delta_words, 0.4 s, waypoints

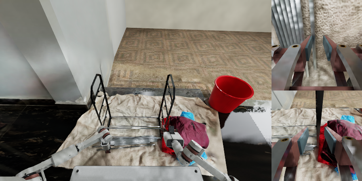R 196 748 414, 2 61 79, 100 0 -3, 35. L -201 1002 372, 0 100 2, 7 2 -100, 24. Base. Camera 1029, 0 71 71, 100 0 0

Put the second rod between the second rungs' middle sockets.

R tipaway 0 close 1 L left 4 up 2 near 13 tipnear 1 close 1 B500500500
